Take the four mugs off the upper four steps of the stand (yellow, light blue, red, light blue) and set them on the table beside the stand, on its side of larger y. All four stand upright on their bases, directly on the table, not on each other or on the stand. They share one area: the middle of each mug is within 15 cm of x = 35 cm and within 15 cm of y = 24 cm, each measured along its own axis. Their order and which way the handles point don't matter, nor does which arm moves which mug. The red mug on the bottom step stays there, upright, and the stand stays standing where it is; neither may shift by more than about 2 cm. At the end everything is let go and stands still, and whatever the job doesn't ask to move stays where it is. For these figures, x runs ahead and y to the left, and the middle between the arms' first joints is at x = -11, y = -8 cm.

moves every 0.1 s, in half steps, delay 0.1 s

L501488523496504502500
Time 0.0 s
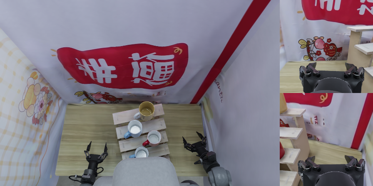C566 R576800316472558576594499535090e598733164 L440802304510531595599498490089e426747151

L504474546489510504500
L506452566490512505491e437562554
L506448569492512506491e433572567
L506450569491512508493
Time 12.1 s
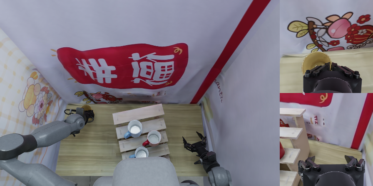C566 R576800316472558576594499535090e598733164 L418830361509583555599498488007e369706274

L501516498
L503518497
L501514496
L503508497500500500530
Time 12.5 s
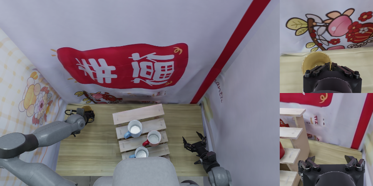C566 R576800316472558576594499535090e598733164 L418832361509583555599498488007e370707275

L501506498500500500530
L501506496499500502524
L499508492497500500507
L501508490
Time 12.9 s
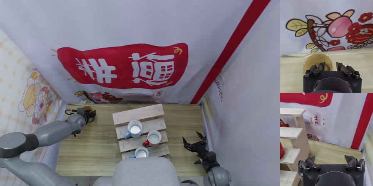C566 R576800316472558576594499535090e598733164 L419832362508582556599498488035e370707275

L501508490
L499506492
L500504494
L498504496
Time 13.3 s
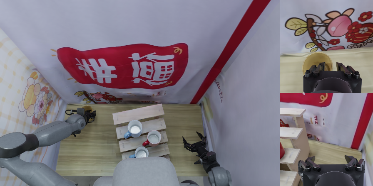C566 R576800316472558576594499535090e598733164 L419833362509583556599498488036e370707275

L500504497
hold
hold
hold
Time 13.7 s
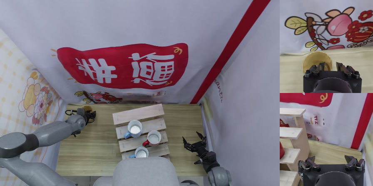C566 R576800316472558576594499535090e598733164 L419833361509583555599497488036e370707275

hold
L501474496
L501448490
L510414485503502500500
L522398474
L547398464500510500500e472486438
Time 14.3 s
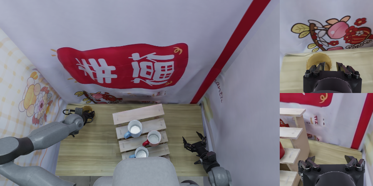C566 R576800316472558576594499535090e598733164 L419822358508583555599498488036e366703268

L567406457500516500500e478494446
L575408460501516498500
L577410455501516498500
L575412454501516498500
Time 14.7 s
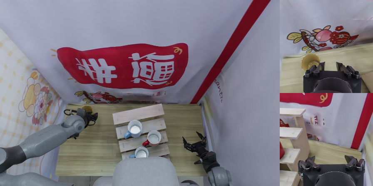C566 R576800316472558576594499535090e598733164 L430805349513584552598498479036e363700259

L575414454500516500500
L574412456502518501500
L574412456502518501500
L575414454502516501500
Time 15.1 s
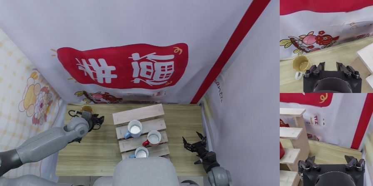C566 R576800316472558576594499535090e598733164 L445789338518585549595498469036e362695256

L575414457503516500500
L578422454503518500500
L582428452502518501500
L575446457502516501500e533436532
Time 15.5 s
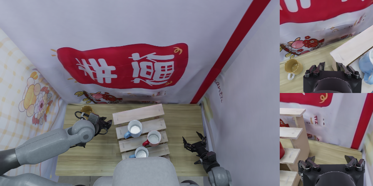C566 R576800316472558576594499535090e598733164 L460774328523586546591497459036e365688258

L565458469504514501500e536438529
L557468468502512501500
L538478481502508501500
L541482483502508501500
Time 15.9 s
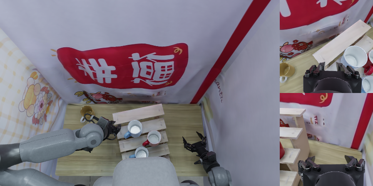C566 R576800316472558576594499535090e598733164 L472767321527586543587498451036e372677265

L555484474500508500500
L566482470502510501500
L541486483502508501500
L540492485502506501500
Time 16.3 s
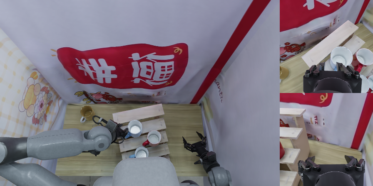C566 R576800316472558576594499535090e598733164 L483765316529587541584498446036e380670272

L547496480501506498500
L547496480503508500500
L537498482500506500500
L532498485
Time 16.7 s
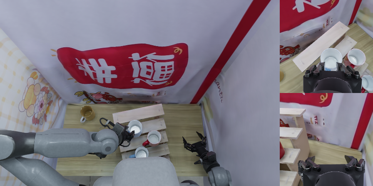C566 R576800316472558576594499535090e598733164 L491764312530587540582498443036e387666277

L518498495
L514498496502504501500
L515500498
L517500496e513508519
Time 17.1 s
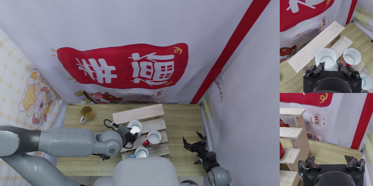C566 R576800316472558576594499535090e598733164 L495764310531587539581498441036e391664280

L515500495e508512518
L518500495500502500500
L517498496
L514498496501502498500
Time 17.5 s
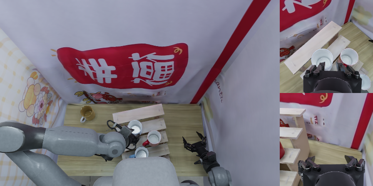C566 R576800316472558576594499535090e598733164 L498765309530587539580498441036e393665284

L508498499e499510507
L503498500e498510506
hold
hold
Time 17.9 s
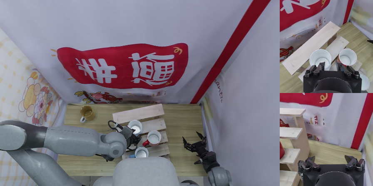C566 R576800316472558576594499535090e598733164 L499765308531587539580498440036e394666285

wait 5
L506518508
L512536516
L513550519
L514554520e519548546
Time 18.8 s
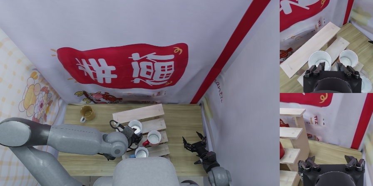C566 R576800316472558576594499535090e598733164 L500768310532586540580498440036e396667288

L513550519e516554543
L512546516
L508526512497500500464
L500512503497500500464
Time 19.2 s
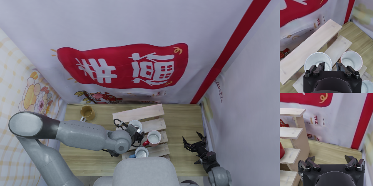C566 R576800316472558576594499535090e598733164 L503777314532586539580498440030e399676295

L499502502500498500476
L500502500500498500494
L500502500500500500494
L498502499500500500494
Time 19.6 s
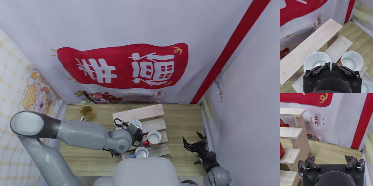C566 R576800316472558576594499535090e598733164 L503778315532586539580498440007e400676296

L498484499
L498468499
L503440503
L505422507e477488477
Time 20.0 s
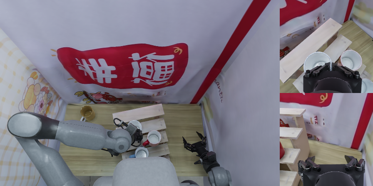C566 R576800316472558576594499535090e598733164 L503775313531587537580497440007e399675294

L506430511e479496482
L508446509
L503470508
L502484510
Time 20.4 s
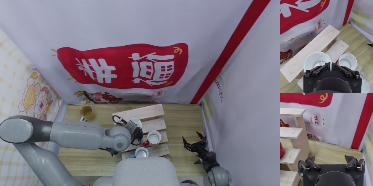C566 R576800316472558576594499535090e598733164 L503764313531587538580497440007e396673291

L500492506
L500492506
L502494504
L502494504
L502494504
L502496504
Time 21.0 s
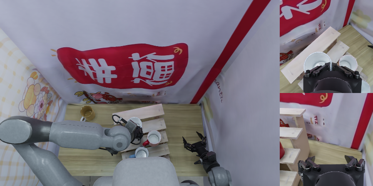C566 R576800316472558576594499535090e598733164 L503763314531587539580498440007e395672290

hold
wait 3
L476494509
L452490519
L435488523
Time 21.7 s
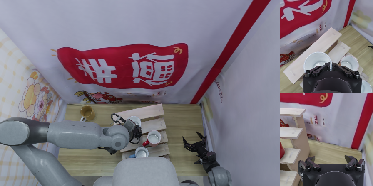C566 R576800316472558576594499535090e598733164 L500762316532586539580498440007e392673288

L433490521
L432490523
L456494514
L457494516e470500455
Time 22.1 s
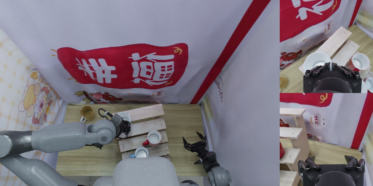C566 R576800316472558576594499535090e598733164 L488759321531586539580498440007e379678276

L443492519e462502443
L428488530
L454492519
L453496520e506432439
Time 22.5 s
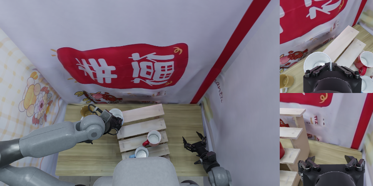C566 R576800316472558576594499535090e598733164 L477757325532586539580498439007e373676265

L440502522e514420427
L421500535
L448502523
L453510523e506480476
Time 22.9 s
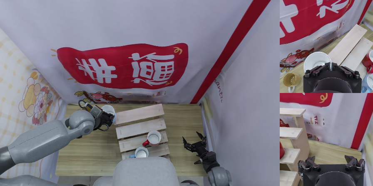C566 R576800316472558576594499535090e598733164 L466757329532586539579499439007e373666253

L449520527e504484480
L433524537
L458516524
L469530523497492500494e513482506
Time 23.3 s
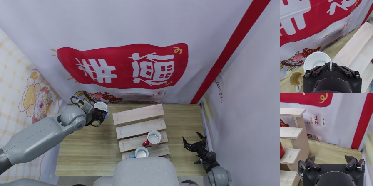C566 R576800316472558576594499535090e598733164 L456760335531586540580499440007e373665250

L468546528497490500494e525470520
L454554534497488500494
L470538522498492499494
L481546518498492499494e527478529
